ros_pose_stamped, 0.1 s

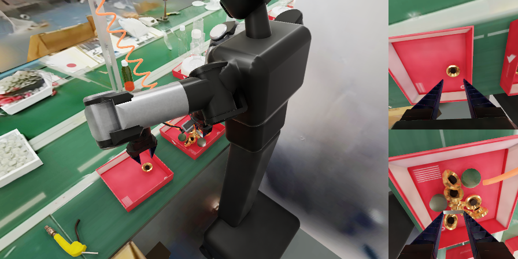R 195 20 40, 12 -2 -99, 98 -17 12, 50. L 246 314 75, 0 0 -100, -18 -98 0, 52. Camera -317 657 942, 44 -51 -73, -74 -67 2
right_pose: {position: {x: 0.1953, y: 0.0203, z: 0.0403}, orientation: {x: 0.764, y: 0.643, z: 0.041, w: 0.046}}
right_gripper: {position: 0.0498}
left_pose: {position: {x: 0.2457, y: 0.3143, z: 0.0753}, orientation: {x: -0.996, y: 0.090, z: -0.001, w: 0.001}}
left_gripper: {position: 0.0524}

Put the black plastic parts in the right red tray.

right_pose: {position: {x: 0.1949, y: 0.0201, z: 0.0497}, orientation: {x: 0.764, y: 0.643, z: 0.041, w: 0.046}}
right_gripper: {position: 0.0390}
left_pose: {position: {x: 0.2458, y: 0.3143, z: 0.0753}, orientation: {x: -0.996, y: 0.090, z: -0.001, w: 0.001}}
left_gripper: {position: 0.0527}
